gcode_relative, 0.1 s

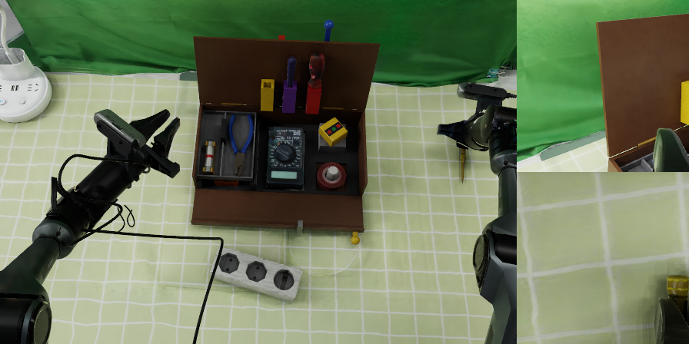R 580 -374 18, 36 -4 -93, -9 -100 0, 10. L 473 193 205, 84 -52 -14, -52 -85 0, 23. Camera 11 9 1027, 42 3 -91, 7 -100 0

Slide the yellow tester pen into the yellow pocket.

T1 G91 G1 X0.0 Y0.0 Z0.0 A0.0 B0.0 C0.0 S0.0
T2 G91 G1 X0.0 Y0.0 Z0.0 A0.0 B0.0 C0.0 S23.1
